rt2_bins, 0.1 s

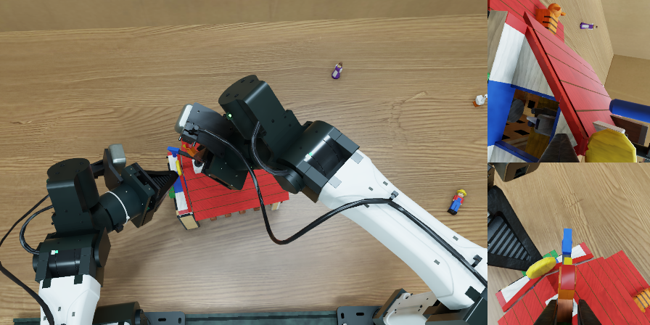R 276 95 279, 24 66 -71, 94 -34 0, 12. L 259 156 214, 59 -66 -48, 33 -35 88, 0. Camera 34 36 906, 34 -1 -94, -3 -100 0

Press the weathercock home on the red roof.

0 128 128 128 128 128 137 223 128 128 128 128 128 128 255
